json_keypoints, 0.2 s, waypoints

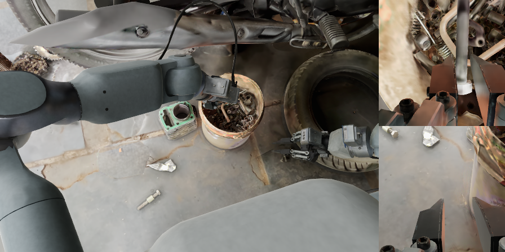R 229 -263 262, 32 69 -65, 91 -41 0, 22. L 414 -177 261, 3 -47 -88, -84 47 -28, 13. Camera 111 35 1190, 26 -8 -96, -31 -95 0
{"right": {"points": [191.3, -346.7, 339.1, 210.3, -254.7, 261.5, 248.1, -271.9, 261.5]}, "left": {"points": [410.8, -120.5, 366.9, 400.5, -169.1, 256.4, 428.2, -184.5, 265.6]}}

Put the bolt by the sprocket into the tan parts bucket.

{"right": {"points": [191.1, -346.8, 339.0, 209.9, -254.8, 261.4, 248.3, -272.3, 261.4]}, "left": {"points": [411.2, -133.7, 345.7, 404.2, -184.6, 236.8, 421.3, -193.7, 241.8]}}
